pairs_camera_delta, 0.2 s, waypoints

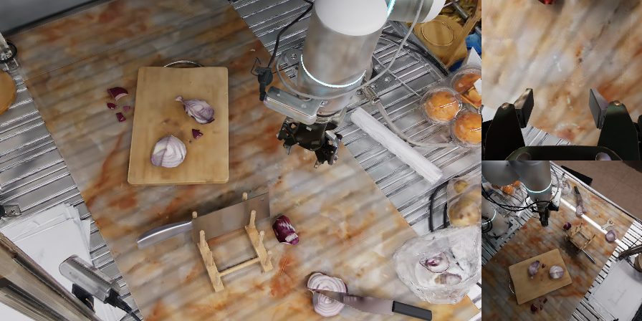R 133 -9 992, -4 46 89, -88 -43 18, 60. Camera 999, 4 -45 -89

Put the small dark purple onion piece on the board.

position x=+34 y=+3 z=-5 rotation rx=+0.5 ry=-5.7 rz=-11.1 grip=-1
